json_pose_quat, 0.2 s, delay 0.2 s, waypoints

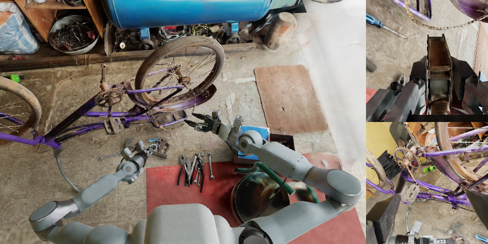R 522 -59 556, 51 84 -18, 64 -51 -57, 79. L 497 115 266, 64 -45 -63, 27 -63 73, 24. Camera 66 -7 1555, 40 -2 -92, -5 -100 0
{"right": {"position": [0.522, -0.059, 0.556], "rotation": [0.471, -0.752, -0.156, -0.434], "gripper": 0.079}, "left": {"position": [0.497, 0.115, 0.266], "rotation": [0.340, 0.864, 0.260, 0.266], "gripper": 0.024}}

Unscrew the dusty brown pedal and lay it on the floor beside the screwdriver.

{"right": {"rotation": [0.470, -0.753, -0.156, -0.433]}, "left": {"position": [0.527, 0.054, 0.160], "rotation": [0.390, 0.812, 0.355, 0.252], "gripper": 0.000}}
